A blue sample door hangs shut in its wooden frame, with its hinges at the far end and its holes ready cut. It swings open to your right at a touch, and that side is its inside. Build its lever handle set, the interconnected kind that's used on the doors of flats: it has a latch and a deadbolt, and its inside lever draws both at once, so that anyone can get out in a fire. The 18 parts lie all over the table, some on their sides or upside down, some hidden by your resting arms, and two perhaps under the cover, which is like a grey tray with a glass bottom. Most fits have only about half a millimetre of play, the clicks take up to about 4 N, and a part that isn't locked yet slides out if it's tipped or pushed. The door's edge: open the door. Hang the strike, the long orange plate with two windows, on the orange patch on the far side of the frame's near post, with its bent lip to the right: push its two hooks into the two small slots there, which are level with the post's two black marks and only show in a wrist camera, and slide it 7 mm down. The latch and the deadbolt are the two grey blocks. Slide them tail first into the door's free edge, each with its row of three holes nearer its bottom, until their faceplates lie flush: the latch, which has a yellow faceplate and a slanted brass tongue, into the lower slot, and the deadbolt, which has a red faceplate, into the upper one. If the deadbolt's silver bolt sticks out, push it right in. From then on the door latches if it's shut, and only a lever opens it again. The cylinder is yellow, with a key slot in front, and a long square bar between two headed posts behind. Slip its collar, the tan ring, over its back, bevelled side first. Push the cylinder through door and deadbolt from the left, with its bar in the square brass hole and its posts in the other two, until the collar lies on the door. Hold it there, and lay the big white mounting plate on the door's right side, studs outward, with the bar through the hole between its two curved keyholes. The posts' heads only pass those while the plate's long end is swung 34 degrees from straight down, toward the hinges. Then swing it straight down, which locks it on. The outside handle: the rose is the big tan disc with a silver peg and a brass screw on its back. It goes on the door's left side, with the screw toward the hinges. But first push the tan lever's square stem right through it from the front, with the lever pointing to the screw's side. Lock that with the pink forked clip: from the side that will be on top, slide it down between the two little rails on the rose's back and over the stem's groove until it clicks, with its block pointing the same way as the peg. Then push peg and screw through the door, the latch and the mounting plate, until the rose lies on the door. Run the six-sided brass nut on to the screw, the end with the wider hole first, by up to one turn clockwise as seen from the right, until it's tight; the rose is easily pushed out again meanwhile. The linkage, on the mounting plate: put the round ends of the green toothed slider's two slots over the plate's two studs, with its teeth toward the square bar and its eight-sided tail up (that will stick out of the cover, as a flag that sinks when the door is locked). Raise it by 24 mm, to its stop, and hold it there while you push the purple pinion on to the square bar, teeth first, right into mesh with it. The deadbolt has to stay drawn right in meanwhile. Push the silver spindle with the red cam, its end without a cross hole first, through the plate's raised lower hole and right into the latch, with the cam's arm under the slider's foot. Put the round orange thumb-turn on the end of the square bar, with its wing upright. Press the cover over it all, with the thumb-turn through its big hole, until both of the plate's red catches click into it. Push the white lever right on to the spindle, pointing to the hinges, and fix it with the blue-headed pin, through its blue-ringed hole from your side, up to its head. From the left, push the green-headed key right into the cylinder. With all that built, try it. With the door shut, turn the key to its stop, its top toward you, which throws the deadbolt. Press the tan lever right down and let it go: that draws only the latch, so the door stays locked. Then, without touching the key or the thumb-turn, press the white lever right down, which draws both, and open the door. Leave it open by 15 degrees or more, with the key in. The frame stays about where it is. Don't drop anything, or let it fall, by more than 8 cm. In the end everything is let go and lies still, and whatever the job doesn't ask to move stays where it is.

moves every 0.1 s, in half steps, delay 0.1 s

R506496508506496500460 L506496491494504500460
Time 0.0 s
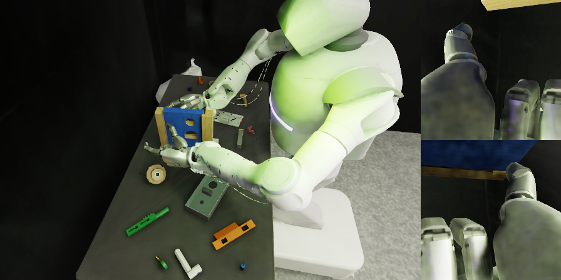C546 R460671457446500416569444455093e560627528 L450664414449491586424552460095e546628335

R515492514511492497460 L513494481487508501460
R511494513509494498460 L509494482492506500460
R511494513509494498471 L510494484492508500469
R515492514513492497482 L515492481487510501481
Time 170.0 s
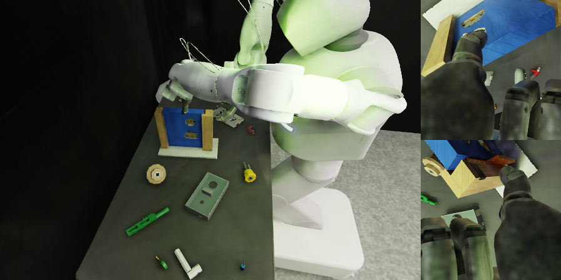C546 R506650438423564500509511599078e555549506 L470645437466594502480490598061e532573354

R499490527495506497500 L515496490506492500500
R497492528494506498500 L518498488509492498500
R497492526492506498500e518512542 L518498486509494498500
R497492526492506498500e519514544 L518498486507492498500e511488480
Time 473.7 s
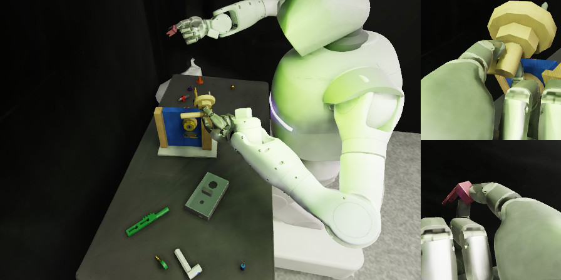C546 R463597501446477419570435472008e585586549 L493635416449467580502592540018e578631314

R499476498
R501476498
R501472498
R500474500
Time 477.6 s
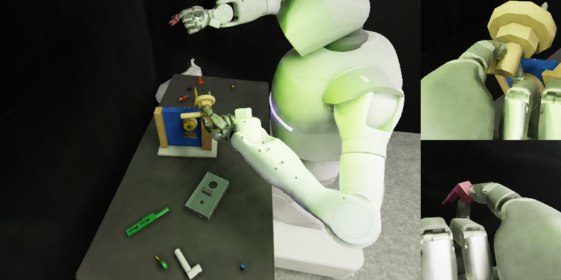C546 R464591512446477419570435472008e590588550 L493635416449467580502592540018e578631314

R495520478
R497518479
R497518479
R497514487
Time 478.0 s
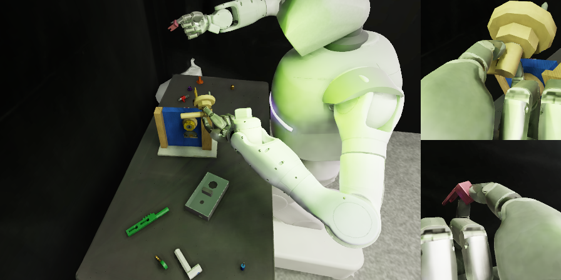C546 R464595507446477419570435472008e588587550 L493635416449467580502592540018e578631314

R496508482
R496506476
R495506472
R496504476
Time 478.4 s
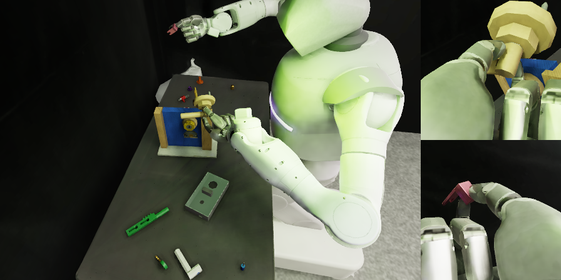C546 R463597503446477419570435472008e586587549 L493635416449467580502592540018e578631314

R499490487
R499478498
R500470500
R500470500
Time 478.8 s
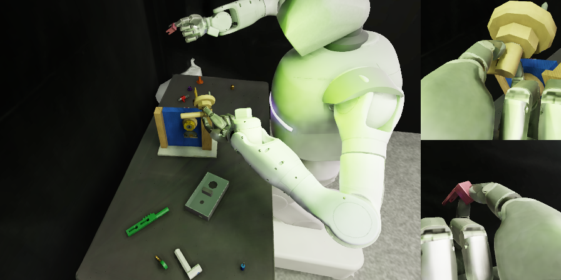C546 R463594500446477419570435472008e585586549 L493635416449467580502592540018e578631314

R499472502
R499478502
R499476502
R500472500
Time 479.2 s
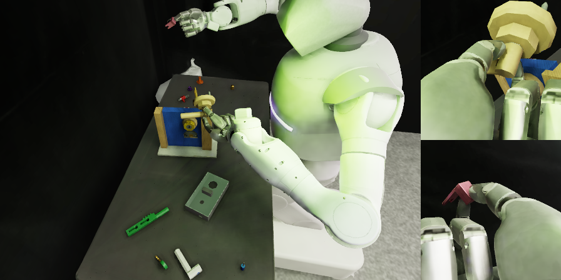C546 R463589500446477419570435472008e586585549 L493635416449467580502592540018e578631314

R500472500
R499472502
R499472502e502506501
R500476500e499508502
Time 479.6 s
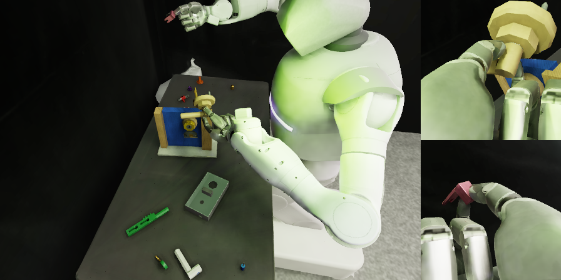C546 R463583500446477419570435472008e586584549 L493635416449467580502592540018e578631314

R499480502
R499474502
R499472502
R500472500
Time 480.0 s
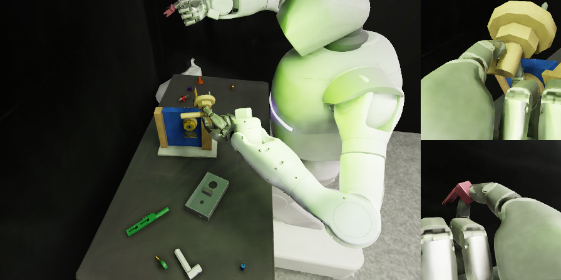C546 R463577500446477419570435472008e586585549 L493635416449467580502592540018e578631314

R500472500
R500476500
R500476500
R500472500
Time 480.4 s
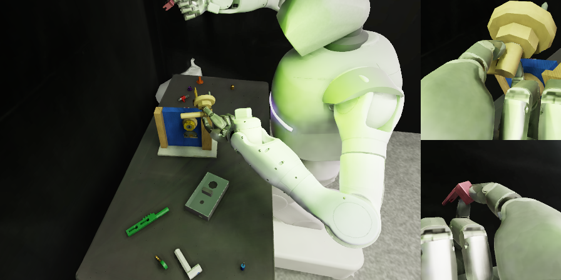C546 R463572500446477419570435472008e586583549 L493635416449467580502592540018e578631314

R498472499
R498472499
R500472500
R500476500
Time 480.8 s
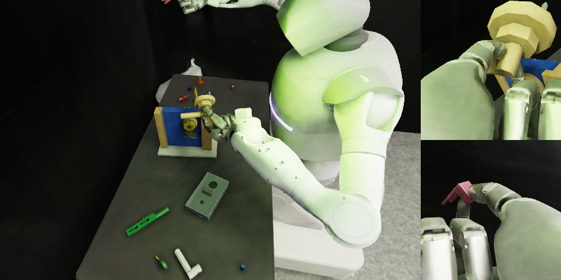C546 R462566500446477419570435472008e586582549 L493635416449467580502592540018e578631314

R500476500
R500472500
R500470500
R500472500
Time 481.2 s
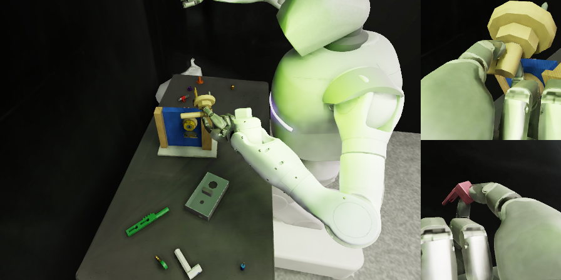C546 R463560500446477419570435471008e585581548 L493635416449467580502592540018e578631314

R500472500
R500480500
R500480500
R498476499
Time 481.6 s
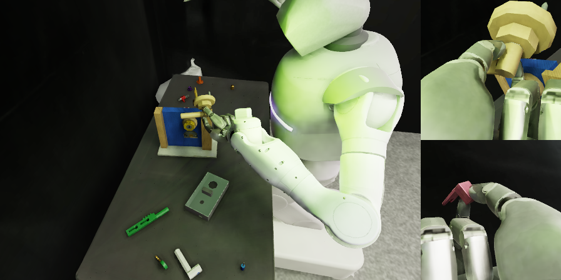C546 R463556500446477419570435471008e585579548 L493635416449467580502592540018e578631314

R500472500
R500484500
R500496500
hold
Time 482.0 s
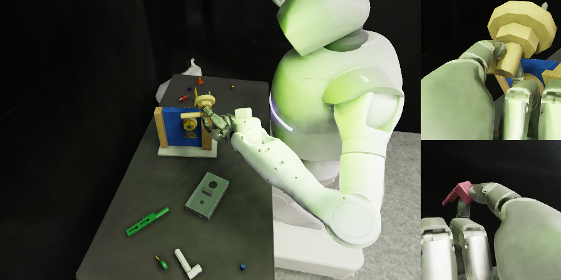C546 R463551500446477419570435472008e584578547 L493635416449467580502592540018e578631314

hold
R500512500
R500524500
R498528501
R500528500
